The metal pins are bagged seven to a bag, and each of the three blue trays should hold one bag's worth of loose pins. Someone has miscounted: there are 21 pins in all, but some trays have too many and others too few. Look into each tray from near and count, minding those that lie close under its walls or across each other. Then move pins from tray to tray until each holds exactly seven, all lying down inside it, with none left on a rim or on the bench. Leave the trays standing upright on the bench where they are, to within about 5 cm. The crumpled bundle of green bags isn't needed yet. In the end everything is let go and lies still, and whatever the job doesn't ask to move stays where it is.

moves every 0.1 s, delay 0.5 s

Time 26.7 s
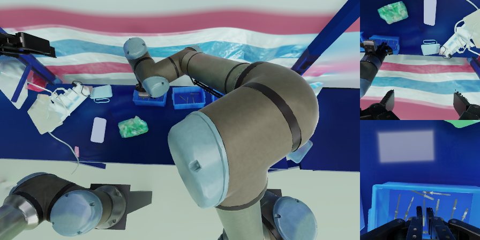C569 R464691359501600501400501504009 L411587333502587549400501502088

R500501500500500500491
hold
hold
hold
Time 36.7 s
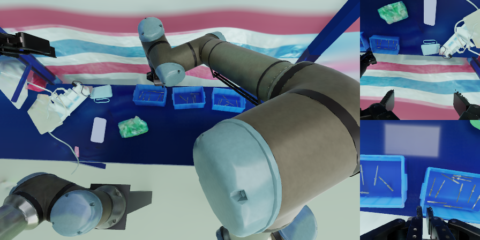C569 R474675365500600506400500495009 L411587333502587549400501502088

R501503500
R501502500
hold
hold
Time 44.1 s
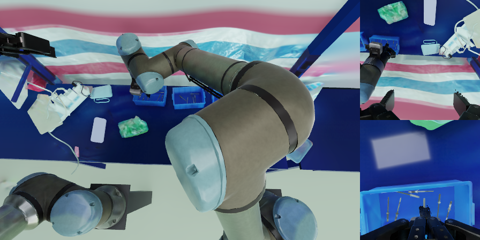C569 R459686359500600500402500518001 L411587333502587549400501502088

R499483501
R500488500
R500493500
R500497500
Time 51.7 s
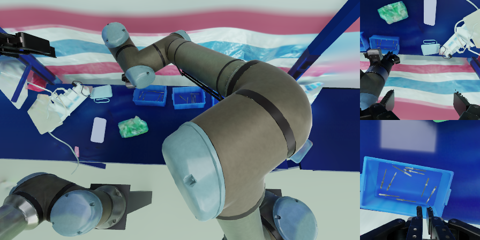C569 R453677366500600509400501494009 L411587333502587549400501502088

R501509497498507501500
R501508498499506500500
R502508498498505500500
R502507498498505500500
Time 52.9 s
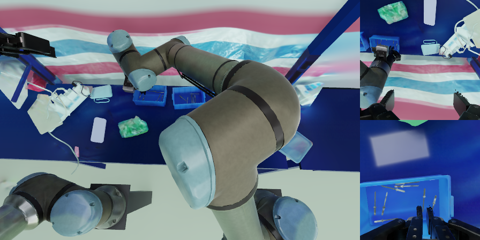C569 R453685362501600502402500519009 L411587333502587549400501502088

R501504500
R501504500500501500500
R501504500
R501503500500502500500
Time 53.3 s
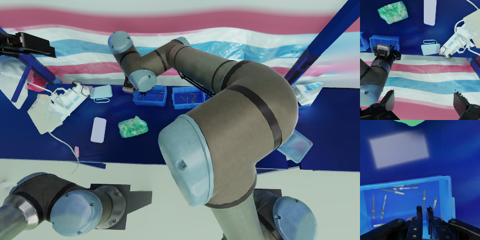C569 R453686362501600501402500522009 L411587333502587549400501502088

R501503500
R501504499
R501504499
R501504499499501500500
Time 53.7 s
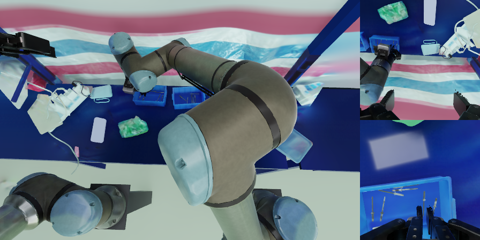C569 R453687362500600501403500523009 L411587333502587549400501502088

R501504500
R501503500
hold
hold
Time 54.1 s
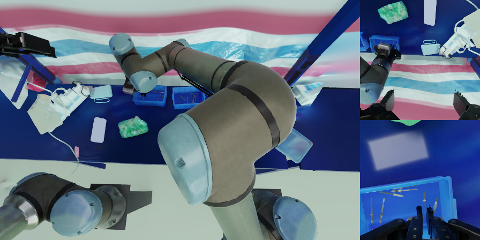C569 R453688362500600501403500524009 L411587333502587549400501502088

hold
hold
hold
hold
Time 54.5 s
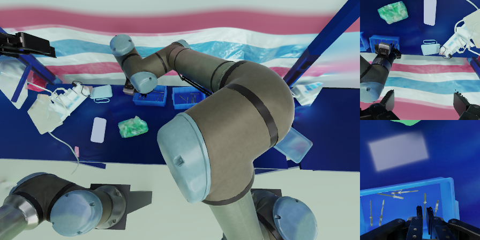C569 R453689361501600500403501525009 L411587333502587549400501502088

R500501500
R500503500
R500504500
R500505500
R500504499
R500504499
R500503499
R500503499
R500503499
R501502499
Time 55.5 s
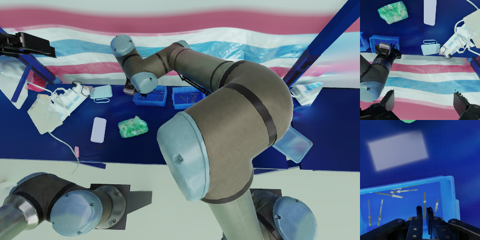C569 R453690362500600500403500525009 L411587333502587549400501502088

R501502499500501500491
R501502498500501500491
R501501498500500500492
R501501498
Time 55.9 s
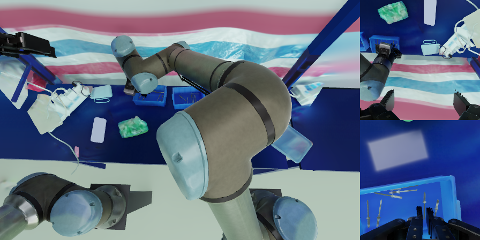C569 R453691362500600501403500525009 L411587333502587549400501502088

R501501498
R501501498
hold
hold
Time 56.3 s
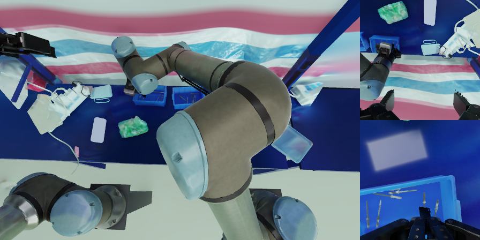C569 R453691362500600501403500526001 L411587333502587549400501502088

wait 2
R501499498
R501498498
R501494498
R501490499
R500485500
R499483501
R499482501
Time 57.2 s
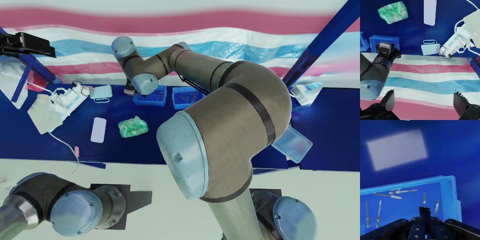C569 R453691362500600501403499525001 L411587333502587549400501502088

R499482501
R500482501
R500483501
R500483500
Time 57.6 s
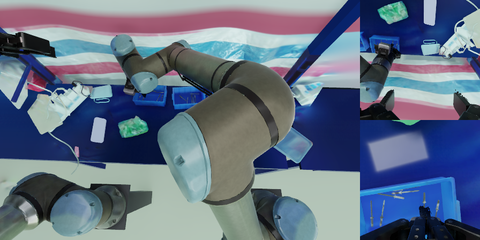C569 R454689361500600500403500525001 L411587333502587549400501502088

R499482501
R499482501
R499482501
R500488500
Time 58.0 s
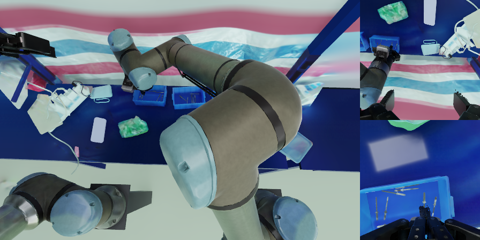C569 R453684361500600500403500525001 L411587333502587549400501502088

R500492500
R500497500
R500497500
R500497500
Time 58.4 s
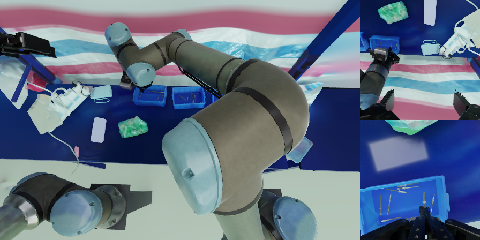C569 R453679362500600500403500525001 L411587333502587549400501502088

R500497500
R500498500
hold
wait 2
R508499502
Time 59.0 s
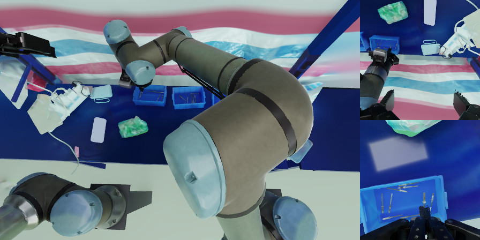C569 R453676362500600501403500525001 L411587333502587549400501502088

R529499507502501500499
R559498513504501501499
R584499514506501501499
R599499509506500501499
R601501501507501500499
R594501493507501500499
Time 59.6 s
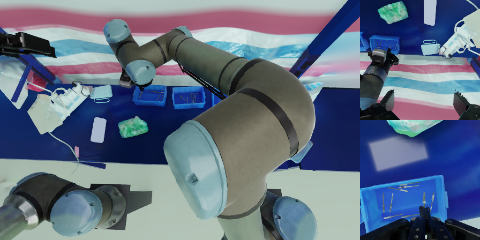C569 R454676362500600501403500525001 L411587333502587549400501502088

R576502489506501499499
R549502490504500499499
R522502496
R505501499
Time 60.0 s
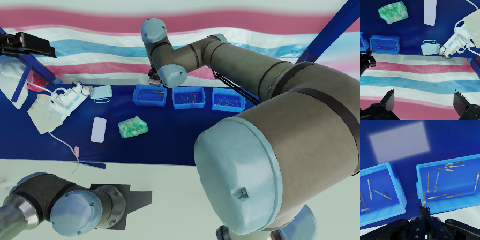C569 R485676365499600508403497526001 L411587333502587549400501502088

hold
hold
hold
R499505498498496500499
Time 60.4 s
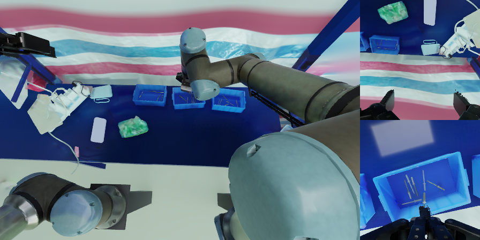C569 R510676362500599514404497526001 L411587333502587549400501502088

R499510496495491499499
R499515494494488499499
R499515494494488499499
R499516494495489499499
R499516494495489499499
R499516496496491499499
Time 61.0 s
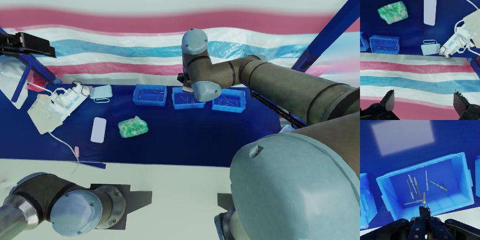C569 R510677361500599513403497524001 L411587333502587549400501502088

R498515496496491500499
R499514496497493500499
R498513497497494500499
R500511498498497500499
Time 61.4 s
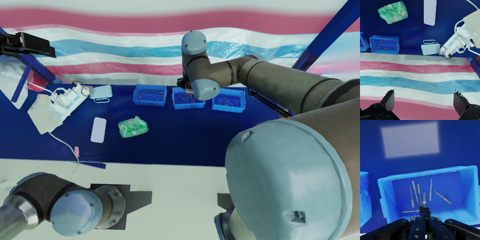C569 R510682359500600506400500509001 L411587333502587549400501502088

R499510498498497500499
R500506499
R500506499
R500503500500500500514
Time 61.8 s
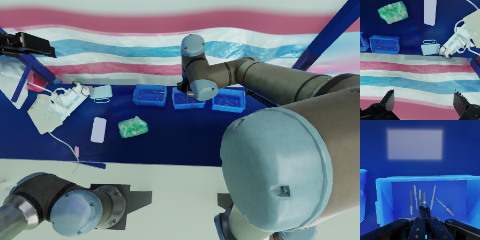C569 R509686358500600503400500499001 L411587333502587549400501502088

R500503499500500500508
R500502499500500500507
R500501499500500500495
R500500499
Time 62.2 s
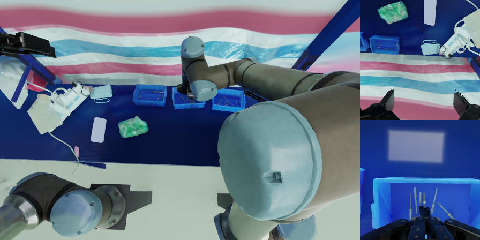C569 R509689357500600501400500495001 L411587333502587549400501502088

R500498499
R500494500
R500490500
R500486501
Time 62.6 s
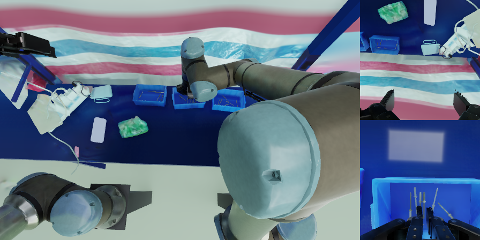C569 R509690357500600501400500495009 L411587333502587549400501502088

R500485501
R500483501
R500483501
R500483501
R500484501
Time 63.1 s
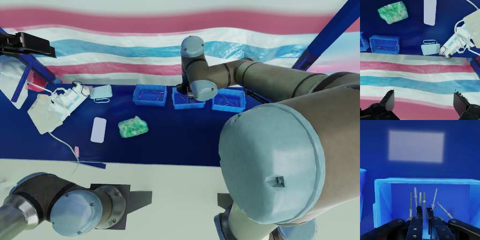C569 R509689357500600501400500495009 L411587333502587549400501502088

R500483501
R500483501
R499489501
R500495500
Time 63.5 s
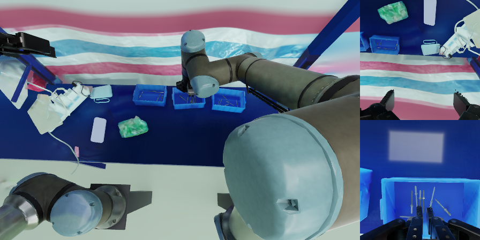C569 R509682357500600501400500495009 L411587333502587549400501502088

hold
hold
hold
hold
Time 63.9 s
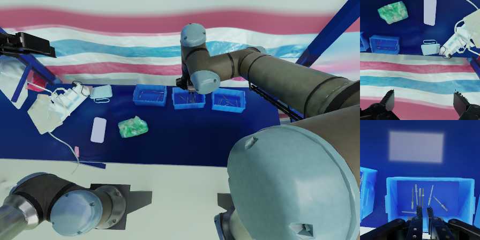C569 R509677357500600501400500495009 L411587333502587549400501502088

R489499503500501500500
R461498510500503500500
R426498515500506500500
R403500513501508500500
R403502506501508500500
R428503501501505500500
R465503499
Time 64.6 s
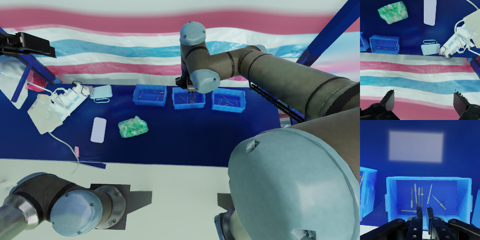C569 R509676357500600501400500496009 L411587333502587549400501502088

R491502499
hold
hold
hold
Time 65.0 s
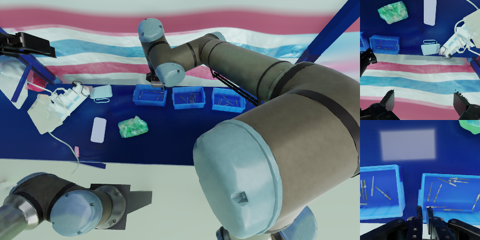C569 R475675362500600502400500505009 L411587333502587549400501502088

R500506497499506500500
R500511495499511500500
R500510495499510500500
R499509496500508500500
R499508496500507500500
R499510495500509500500
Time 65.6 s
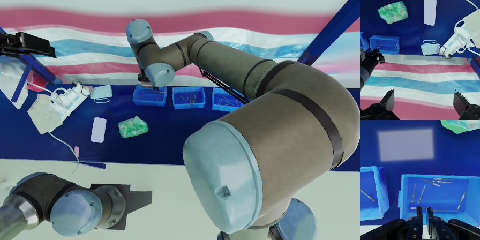C569 R470676362500600502400500507009 L411587333502587549400501502088

R500509496499507500500
R500509497499507500500
R499508497499506500500
R500507497500506500500
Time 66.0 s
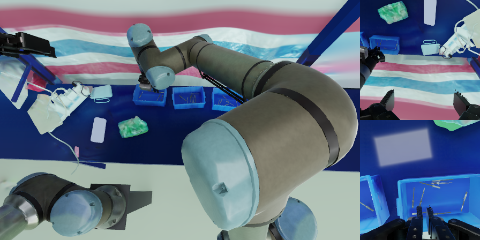C569 R470679360500600502402500518009 L411587333502587549400501502088

R499507497500504500500
R500507498500504500500
R499506499500503500500
R500506498500503500500
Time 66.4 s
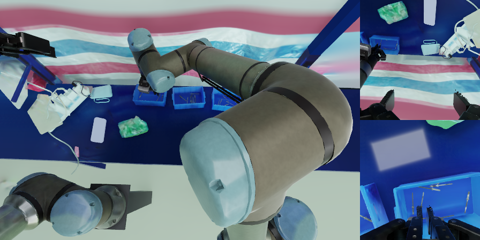C569 R470682359500600501404500527009 L411587333502587549400501502088

R500505498500502500500
R500505498500503500500
R500503499
R499504499
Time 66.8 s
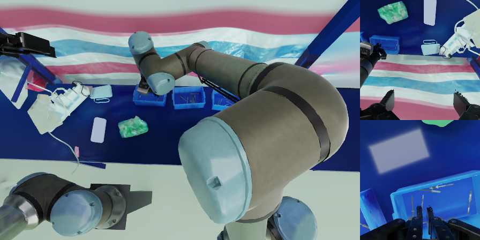C569 R470684358500600501406500533009 L411587333502587549400501502088

R499503499
R499504499500501500500
R500503499
R500504499
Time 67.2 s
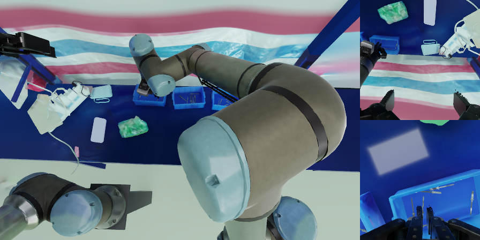C569 R470686358500600501407500536009 L411587333502587549400501502088

R500503499499501500500
R500504499
R500503499
R500503501
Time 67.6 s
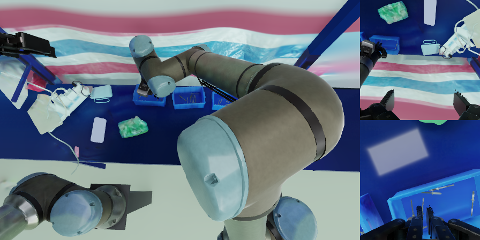C569 R470687358500600501407500537009 L411587333502587549400501502088

R500503500500501500500
R500504500
R500503500
hold
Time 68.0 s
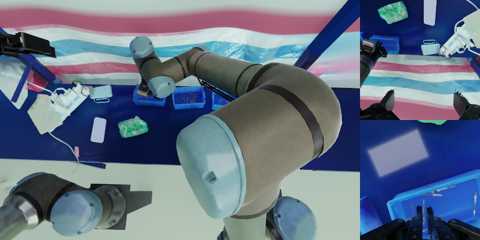C569 R470688357501600500408501539009 L411587333502587549400501502088

hold
hold
hold
R500501500
